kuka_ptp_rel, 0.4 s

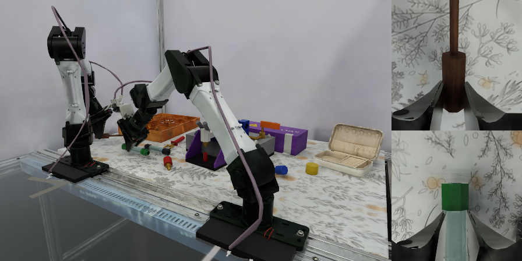R joints 69 137 106 -16 -15 -17, 179 265 34, 0 72 -70, 100 3 3, 21. L joints 46 84 48 -54 28 94, 189 447 52, 33 -29 -90, -72 -69 -4, 20. Camera -482 -471 350, 81 53 -26, 55 -84 -1

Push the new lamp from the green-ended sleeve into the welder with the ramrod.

R: PTP_REL {A1 0.04, A2 -0.06, A3 -0.08, A4 0.00, A5 -0.03, A6 0.09}
R: GRIP(56.8)
L: PTP_REL {A1 -0.04, A2 1.15, A3 -2.01, A4 3.17, A5 -0.32, A6 -0.57}
L: GRIP(0.0)
